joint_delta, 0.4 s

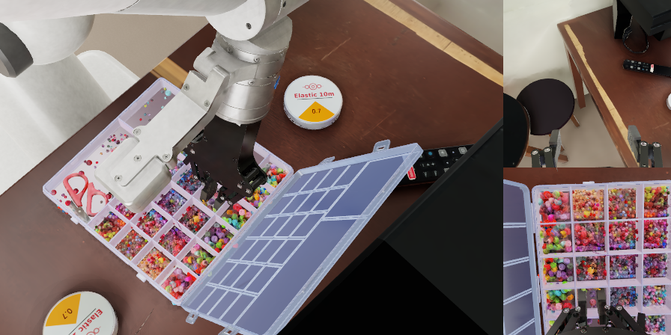R joints 94 -10 -132 -85 -87 -65 -5, 300 -12 14, 2 -29 -96, -100 -6 0, 10. L joints 51 32 -77 -125 -31 44 -69, 255 441 285, 75 -29 -59, -37 -93 -1, 71. Camera 491 -169 555, -30 34 -89, 74 67 0

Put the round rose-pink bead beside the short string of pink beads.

R500502500498498504496491
